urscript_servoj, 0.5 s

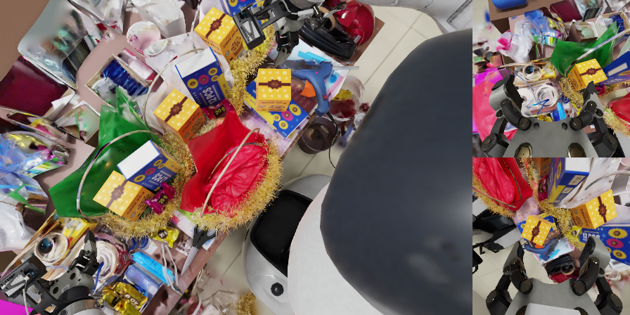R joints -61 -27 76 -115 -11 -30 86, 380 -271 261, 19 37 -91, 88 -47 -1, 111. L joints 83 -82 -116 -117 60 -30 -68, 461 348 251, 79 -21 -58, -25 -97 1, 121. Camera 219 69 975, 9 -12 -99, -82 -58 0
servoj([-1.0645, -0.4648, 1.3274, -2.0039, -0.1866, -0.5187, 1.5050]) # right
rq_move(21) # right
servoj([1.4569, -1.4255, -2.0160, -2.0434, 1.0463, -0.5255, -1.1930]) # left
rq_move(0) # left

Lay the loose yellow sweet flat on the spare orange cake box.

servoj([-0.4321, -0.3735, 0.5545, -1.9900, -0.1572, -0.7658, 1.5300]) # right
rq_move(22) # right
servoj([1.4594, -1.3611, -2.0008, -2.0426, 0.9930, -0.5535, -1.2642]) # left
rq_move(86) # left
